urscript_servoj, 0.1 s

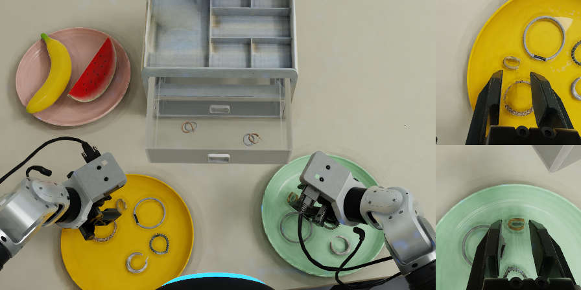R joints -15 -55 22 -9 27 36 46, 286 -118 41, 34 64 -69, 88 -48 -1, 27. L joints -42 76 -54 -14 -53 44 -30, 265 170 39, 27 -41 -87, -82 -57 1, 28. Camera -1 -2 874, 41 1 -91, 2 -100 0
servoj([-0.2695, -0.9685, 0.3803, -0.1575, 0.4723, 0.6204, 0.8080]) # right
rq_move(170) # right
servoj([-0.7342, 1.3335, -0.9443, -0.2485, -0.9199, 0.7655, -0.5218]) # left
rq_move(168) # left

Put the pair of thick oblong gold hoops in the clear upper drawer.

servoj([-0.2646, -0.9557, 0.4000, -0.1108, 0.4486, 0.5828, 0.8103]) # right
rq_move(166) # right
servoj([-0.7114, 1.3187, -0.9528, -0.2190, -0.9055, 0.7292, -0.5106]) # left
rq_move(166) # left
